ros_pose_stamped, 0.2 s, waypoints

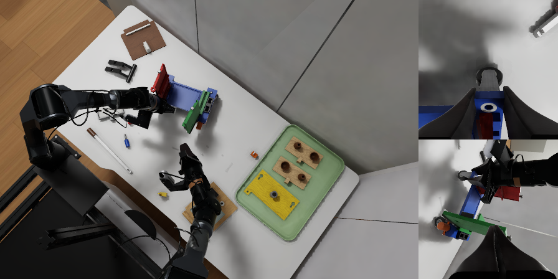R 298 -55 202, 45 81 -36, 7 37 93, 0. L 371 151 61, 24 9 -97, -34 94 0, 30. Camera 204 -239 1191, 16 14 -98, 64 -77 0
right_pose: {position: {x: 0.2975, y: -0.0547, z: 0.2015}, orientation: {x: 0.160, y: 0.810, z: 0.537, w: 0.173}}
right_gripper: {position: 0.0000}
left_pose: {position: {x: 0.3713, y: 0.1510, z: 0.0613}, orientation: {x: -0.174, y: 0.977, z: 0.021, w: 0.126}}
left_gripper: {position: 0.0300}

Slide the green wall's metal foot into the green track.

right_pose: {position: {x: 0.2975, y: -0.0536, z: 0.2041}, orientation: {x: 0.171, y: 0.806, z: 0.541, w: 0.170}}
right_gripper: {position: 0.0260}
left_pose: {position: {x: 0.3713, y: 0.1509, z: 0.0616}, orientation: {x: -0.176, y: 0.976, z: 0.019, w: 0.126}}
left_gripper: {position: 0.0000}
